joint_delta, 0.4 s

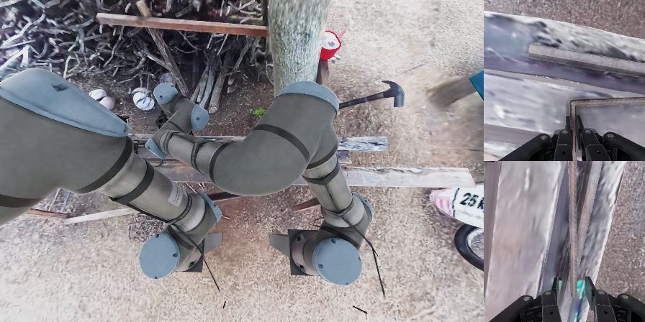R joints -32 -132 -79 -59 90 -44, 497 286 9, 0 0 -100, 98 20 0, 37. L joints -39 -108 -119 -43 90 41, 414 556 15, -1 0 -100, 18 -98 0, 9. Camera 76 9 754, 38 2 -93, 3 -100 -2

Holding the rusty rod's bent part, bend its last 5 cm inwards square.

R500500500500500500463 L500500500500500500491
